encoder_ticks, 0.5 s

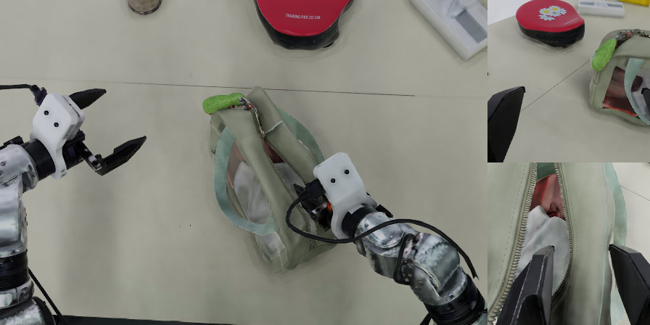R joints -44 -47 14 -23 78 69 -18, 326 -67 135, 62 50 -61, 62 -79 -2, 37. L joints -43 55 8 8 -29 45 -60, 374 195 211, 65 -68 -35, -71 -70 3, 83. Camera 86 10 953, 30 2 -95, 7 -100 0
1547,1517,2202,1785,2935,2835,1844,37,1564,2677,2141,2144,1715,2561,1362,83

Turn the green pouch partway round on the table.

1549,1516,2210,1787,2922,2831,1844,0,1564,2677,2141,2144,1715,2561,1362,83
